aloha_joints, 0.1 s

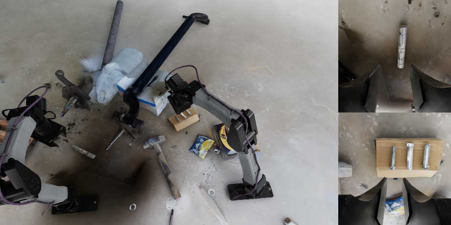R joints 38 124 117 -58 5 9, 388 -105 136, 37 19 -91, 47 -88 1, 25. L joints 12 86 75 -70 -12 -49, 259 466 156, 10 23 -97, 89 -46 -1, 46. Camera -125 -30 945, 53 -2 -85, -7 -100 -1
[0.216, 1.496, 1.309, -1.228, -0.205, -0.860, 0.53, 0.662, 2.166, 2.034, -1.017, 0.082, 0.154, 0.29]

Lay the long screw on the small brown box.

[0.216, 1.496, 1.309, -1.228, -0.205, -0.860, 0.53, 0.676, 2.038, 1.988, -1.110, 0.081, 0.170, 0.30]
